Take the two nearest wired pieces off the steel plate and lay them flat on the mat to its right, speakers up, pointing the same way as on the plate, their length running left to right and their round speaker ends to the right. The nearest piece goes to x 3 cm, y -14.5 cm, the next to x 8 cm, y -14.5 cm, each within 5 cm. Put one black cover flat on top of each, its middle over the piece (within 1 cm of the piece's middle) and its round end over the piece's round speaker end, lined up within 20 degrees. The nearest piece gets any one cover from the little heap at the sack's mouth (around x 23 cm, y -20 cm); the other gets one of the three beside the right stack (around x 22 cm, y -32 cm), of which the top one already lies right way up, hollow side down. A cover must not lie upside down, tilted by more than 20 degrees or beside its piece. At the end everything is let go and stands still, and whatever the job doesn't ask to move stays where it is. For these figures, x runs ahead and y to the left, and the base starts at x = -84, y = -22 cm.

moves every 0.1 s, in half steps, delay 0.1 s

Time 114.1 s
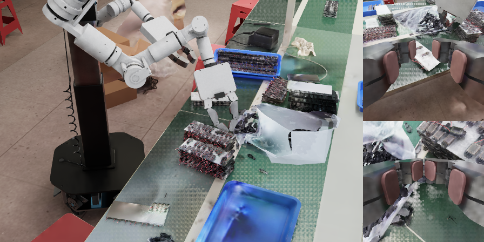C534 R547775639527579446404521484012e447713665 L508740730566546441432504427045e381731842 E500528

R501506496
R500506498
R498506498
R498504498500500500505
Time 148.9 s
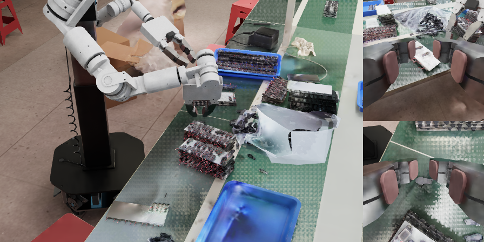C534 R518774674500587550600501499031e442701603 L508740730567546441432504426047e381731842 E500528

hold
hold
hold
hold
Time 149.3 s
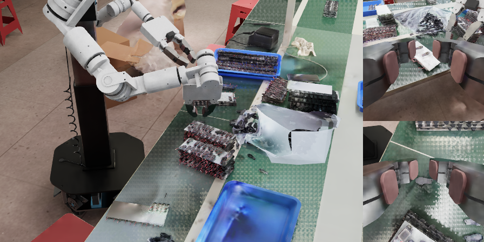C534 R518774674500587550600501499031e442701603 L508740730567546441432504426045e381731842 E500528

hold
hold
hold
hold
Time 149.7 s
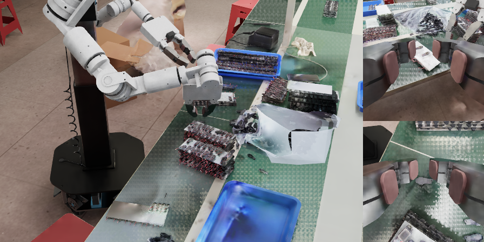C534 R518774674500587550600501499031e442701603 L508740730567546441432504426045e381731842 E500528

hold
hold
hold
hold
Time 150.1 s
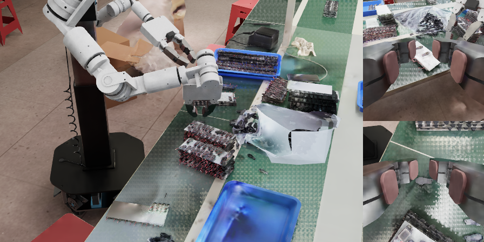C534 R518774674500587550600501499031e442701603 L508740730567546441432504426045e381731842 E500528

hold
hold
hold
hold
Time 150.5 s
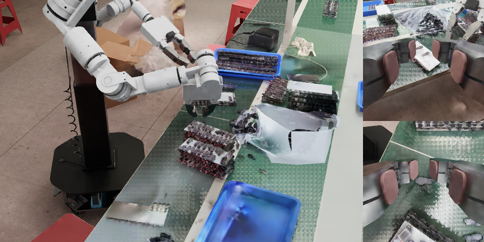C534 R518774674500587550600501499031e442701603 L508740730567546441432504426045e381731842 E500528

hold
hold
hold
hold
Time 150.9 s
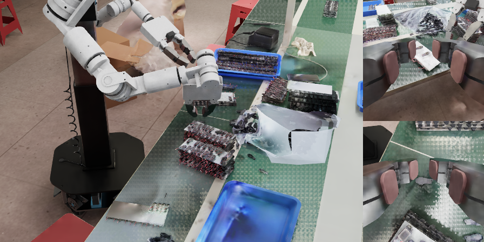C534 R518774674500587550600501499031e442701603 L508740730567546441432504426045e381731842 E500528

hold
hold
hold
hold
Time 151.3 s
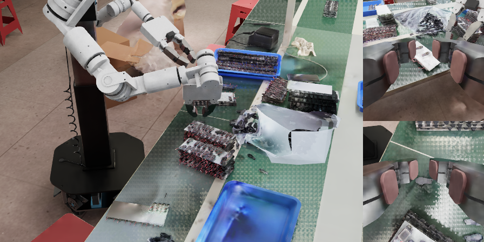C534 R518774674500587550600501499031e442701603 L508740730567546441432504426046e381731842 E500528

hold
hold
hold
hold
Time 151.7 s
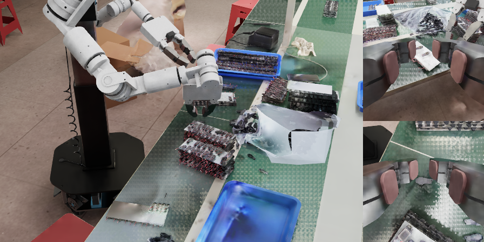C534 R518774674500587550600501499031e442701603 L508740730567546441432504426045e381731842 E500528

hold
hold
hold
hold
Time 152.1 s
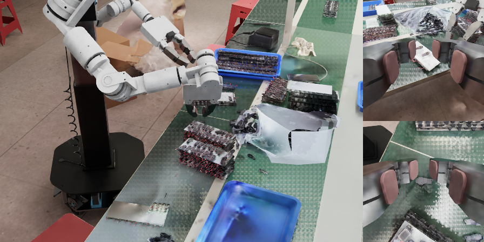C534 R518774674500587550600501499031e442701603 L508740730567546441432504426046e381731842 E500528

hold
hold
hold
hold
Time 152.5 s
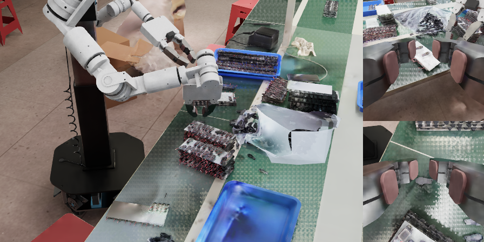C534 R518774674500587550600501499031e442701603 L508740730567546441432504426046e381731842 E500528

hold
hold
hold
hold
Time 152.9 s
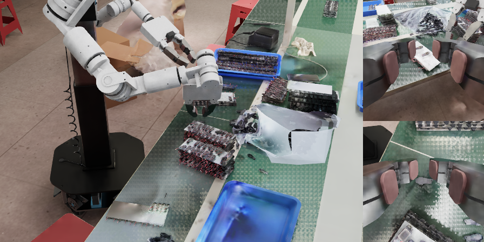C534 R518774674500587550600501499031e442701603 L508740730567546441432504426047e381731842 E500528

hold
hold
hold
hold
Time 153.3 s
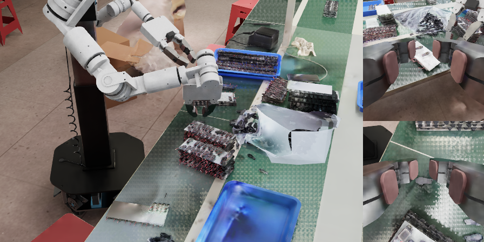C534 R518774674500587550600501499031e442701603 L508740730567546441432504426047e381731842 E500528

hold
hold
hold
hold
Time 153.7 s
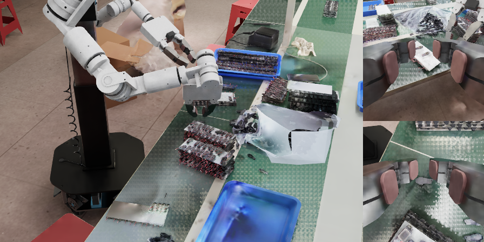C534 R518774674500587550600501499031e442701603 L508740730567546441432504426047e381731842 E500528

hold
hold
hold
hold
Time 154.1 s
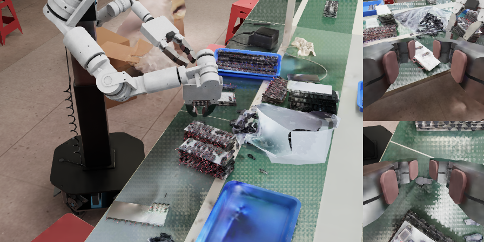C534 R518774674500587550600501499031e442701603 L508740730567546441432504426047e381731842 E500528

hold
hold
hold
hold
